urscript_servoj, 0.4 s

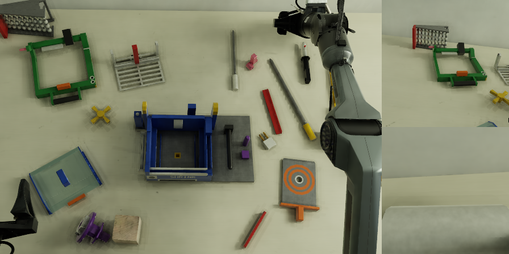R joints 1 154 -139 -3 38 3, 670 -308 55, 67 -3 -74, -3 -100 2, 90. L joints 2 0 1 -1 16 -3, 179 313 188, 98 7 -19, 9 -99 8, 100. Camera 3 2 849, 42 -3 -91, 0 -100 4
servoj([0.0134, 2.6911, -2.4318, -0.0527, 0.6575, 0.0479]) # right
rq_move(25) # right
servoj([0.0407, -0.0012, 0.0159, -0.0128, 0.2778, -0.0507]) # left
rq_move(0) # left

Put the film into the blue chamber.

servoj([0.0133, 2.6727, -2.4364, -0.0409, 0.6512, 0.0293]) # right
rq_move(130) # right
